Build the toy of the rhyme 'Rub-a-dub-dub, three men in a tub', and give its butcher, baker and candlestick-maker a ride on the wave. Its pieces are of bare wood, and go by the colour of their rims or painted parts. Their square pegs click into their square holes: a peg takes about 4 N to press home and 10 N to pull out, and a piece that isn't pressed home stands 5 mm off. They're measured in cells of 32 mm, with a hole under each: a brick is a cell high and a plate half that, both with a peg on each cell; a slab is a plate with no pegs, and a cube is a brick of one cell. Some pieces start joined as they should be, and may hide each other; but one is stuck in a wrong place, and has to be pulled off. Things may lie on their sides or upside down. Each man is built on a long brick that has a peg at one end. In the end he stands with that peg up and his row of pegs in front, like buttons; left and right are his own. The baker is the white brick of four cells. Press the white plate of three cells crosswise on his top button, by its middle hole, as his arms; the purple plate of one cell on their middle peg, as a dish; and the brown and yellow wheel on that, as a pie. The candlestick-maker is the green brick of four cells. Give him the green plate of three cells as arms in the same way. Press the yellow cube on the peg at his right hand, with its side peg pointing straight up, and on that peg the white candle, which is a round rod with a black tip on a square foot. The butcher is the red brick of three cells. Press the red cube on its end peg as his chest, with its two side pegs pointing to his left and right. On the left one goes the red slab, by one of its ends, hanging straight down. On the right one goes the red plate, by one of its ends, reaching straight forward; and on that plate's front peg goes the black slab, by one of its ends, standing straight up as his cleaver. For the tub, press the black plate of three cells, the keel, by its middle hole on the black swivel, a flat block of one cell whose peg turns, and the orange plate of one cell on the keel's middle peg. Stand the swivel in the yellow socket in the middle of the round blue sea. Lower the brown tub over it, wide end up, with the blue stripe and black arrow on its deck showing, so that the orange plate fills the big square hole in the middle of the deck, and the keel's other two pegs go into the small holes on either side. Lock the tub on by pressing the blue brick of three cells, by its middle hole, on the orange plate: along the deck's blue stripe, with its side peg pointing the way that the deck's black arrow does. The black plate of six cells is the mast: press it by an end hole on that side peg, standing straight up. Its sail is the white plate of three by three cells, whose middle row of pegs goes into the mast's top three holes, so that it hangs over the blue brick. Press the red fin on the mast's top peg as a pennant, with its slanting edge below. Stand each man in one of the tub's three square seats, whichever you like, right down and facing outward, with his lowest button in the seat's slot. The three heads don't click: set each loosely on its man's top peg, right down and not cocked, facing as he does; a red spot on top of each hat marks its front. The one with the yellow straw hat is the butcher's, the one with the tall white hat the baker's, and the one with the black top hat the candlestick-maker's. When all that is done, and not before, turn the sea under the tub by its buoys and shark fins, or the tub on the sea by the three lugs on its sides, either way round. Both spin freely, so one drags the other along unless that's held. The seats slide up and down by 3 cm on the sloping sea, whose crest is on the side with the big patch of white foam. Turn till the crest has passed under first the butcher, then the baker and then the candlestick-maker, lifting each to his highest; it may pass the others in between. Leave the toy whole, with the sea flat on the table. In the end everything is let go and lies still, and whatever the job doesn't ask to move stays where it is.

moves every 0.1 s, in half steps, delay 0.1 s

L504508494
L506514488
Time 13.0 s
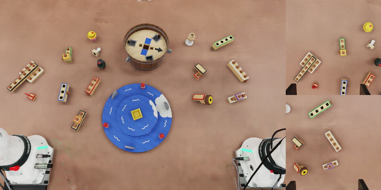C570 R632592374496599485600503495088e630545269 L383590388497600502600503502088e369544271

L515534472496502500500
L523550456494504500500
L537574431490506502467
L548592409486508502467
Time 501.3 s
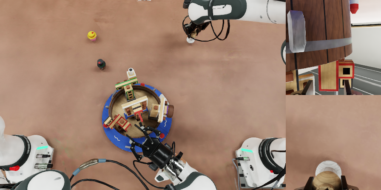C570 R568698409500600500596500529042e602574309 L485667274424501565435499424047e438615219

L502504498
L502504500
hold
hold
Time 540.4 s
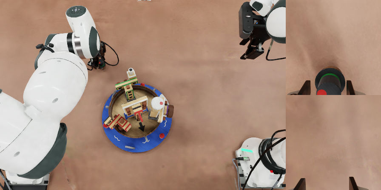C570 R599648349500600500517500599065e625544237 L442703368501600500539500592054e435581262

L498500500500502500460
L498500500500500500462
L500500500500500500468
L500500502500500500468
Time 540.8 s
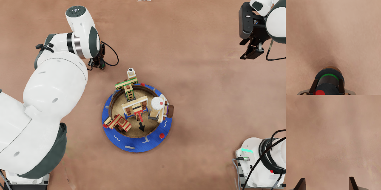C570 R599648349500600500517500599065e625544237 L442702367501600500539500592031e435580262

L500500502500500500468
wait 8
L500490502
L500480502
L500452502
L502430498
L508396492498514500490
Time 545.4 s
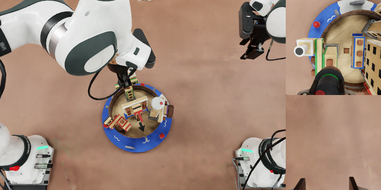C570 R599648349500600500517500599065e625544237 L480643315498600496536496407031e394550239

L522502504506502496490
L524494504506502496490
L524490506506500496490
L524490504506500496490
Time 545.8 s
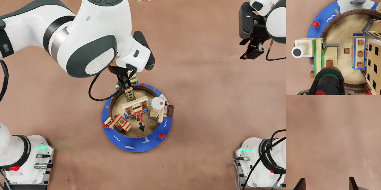C570 R599648349500600500517500599065e625544237 L480645315498600495535496406031e393549240

L524490504506500496490
L520490502
L514490502
L508492502
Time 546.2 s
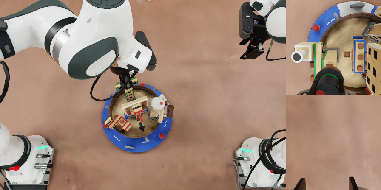C570 R599648349500600500517500599065e625544237 L482644315500600497534498406031e393549240

L504494502
L502496502
hold
hold
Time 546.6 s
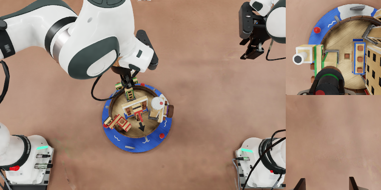C570 R599648349500600500517500599065e625544237 L483643316500600498535498406031e394550240

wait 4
L496506500
L494512504498500500490
L494514504
L494516504
L496514502
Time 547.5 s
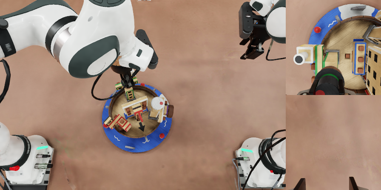C570 R599648349500600500517500599065e625544237 L483644316500600498536498407031e394549241

L498514500
L498512500
L498510502
L496510502
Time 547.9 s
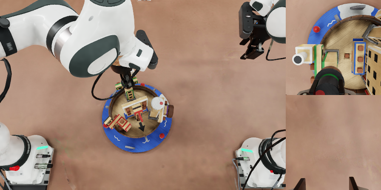C570 R599648349500600500517500599065e625544237 L483645316500600497535497407031e394549242

L496510504
L496510504
L498510502
L498506500
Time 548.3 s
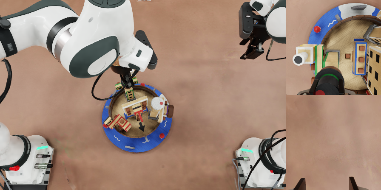C570 R599648349500600500517500599065e625544237 L482645317500600497536497407031e394549242

L500504500
hold
L500502500
hold
L500504500
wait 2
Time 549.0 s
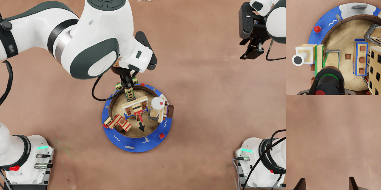C570 R599648349500600500517500599065e625544237 L482646317500600498536498407031e394549241

L500504500
L500504500
L500506500
L500508500
L500510500
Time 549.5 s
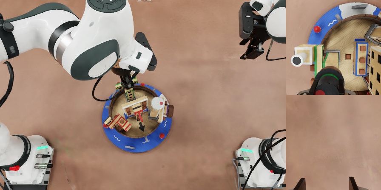C570 R599648349500600500517500599065e625544237 L482647316500600498535498407031e394549241

L500508500
L500508500
L500508500
L500508498
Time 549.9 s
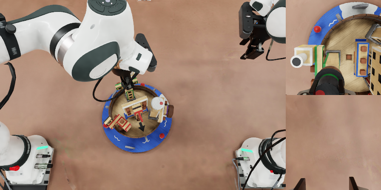C570 R599648349500600500517500599065e625544237 L482648317500600498535498407031e394549242

L500508498
L500506498
L500504498
hold
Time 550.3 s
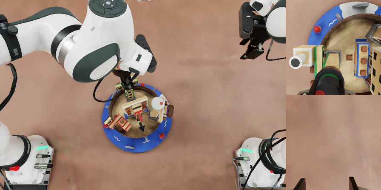C570 R599648349500600500517500599065e625544237 L482650316500600498535498406031e394549242

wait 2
L500500498
L500498498
L500498498500500500523
L498498498500500500523
L498498498500500500523
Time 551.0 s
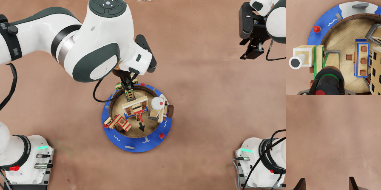C570 R599648349500600500517500599065e625544237 L482650316500600498535498407034e394549242

L498498498500500500516
hold
hold
hold
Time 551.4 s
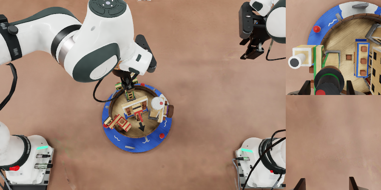C570 R599648349500600500517500599065e625544237 L482650316500600498535498407054e394549242

hold
hold
hold
hold
hold
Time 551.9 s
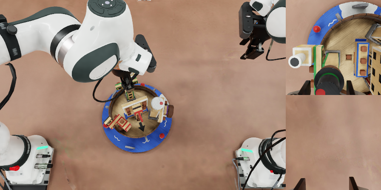C570 R599648349500600500517500599065e625544237 L482649316500600498535498407054e394549242

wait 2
L500494500
L500486500
L500476500
L502468502
L504452502
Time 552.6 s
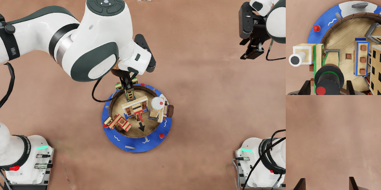C570 R599648349500600500517500599065e625544237 L481649316500600497535497407054e393549242

L504442502
L504444502
L502450504
L500466504
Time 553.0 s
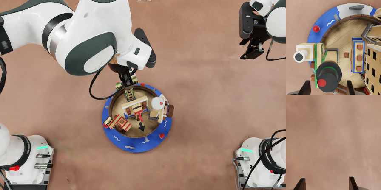C570 R599648349500600500517500599065e625544237 L482642316501600496535496407054e392549242

L498480504
L498488504
L496490504
L496490506
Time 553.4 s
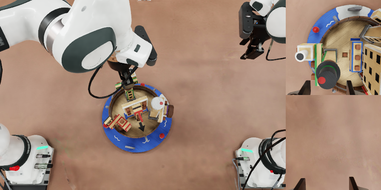C570 R599648349500600500517500599065e625544237 L482640316502600496535495406054e392549241

L496490506
L498490506
L498492506
L498496506
L496500506
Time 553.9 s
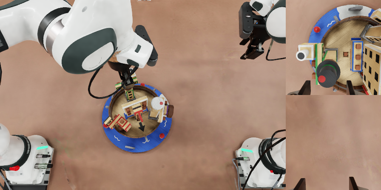C570 R599648349500600500517500599065e625544237 L482639316501600497535497406054e392549240

L498502506
L500502504
hold
L502504498
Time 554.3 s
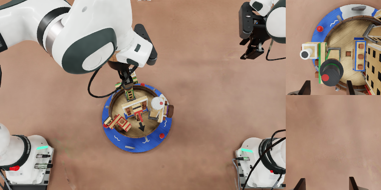C570 R599648349500600500517500599065e625544237 L481639317500600499536499407054e393550239

L504502496
L504502494
L504502496
L504502498
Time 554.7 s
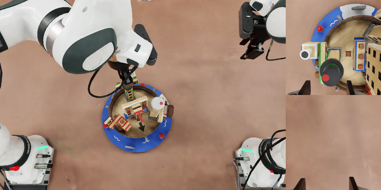C570 R599648349500600500517500599065e625544237 L482639317500600499535499407054e393550239

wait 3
L502490498
L500482498
L482472488
L462466479
L425472464500498500505
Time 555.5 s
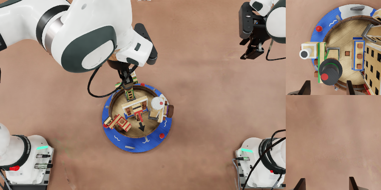C570 R599648349500600500517500599065e625544237 L481637316500600497535497407054e392550238

L395480450504496502505
L373494463508496502500
L362500479512494502500
L354504525512492502500
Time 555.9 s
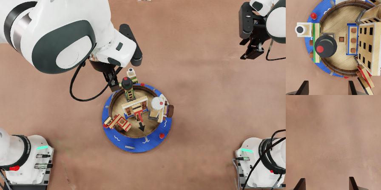C570 R599648349500600500517500599065e625544237 L470634311501600493536493407059e387550230

L349506561510492502500
L356508597506490500500
L362512617504490500500
L373514637504490502500e499472562
